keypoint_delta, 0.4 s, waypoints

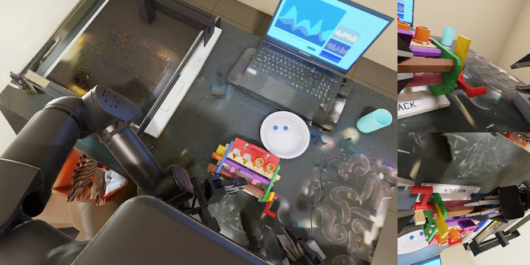R 259 787 -91, -37 46 80, 32 -75 58, 31. L 135 805 57, 92 33 21, -22 88 -41, 20. Camera 899, 0 96 28, 100 0 0

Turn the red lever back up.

R497510511496506494500502502 L499500502507478508497514492
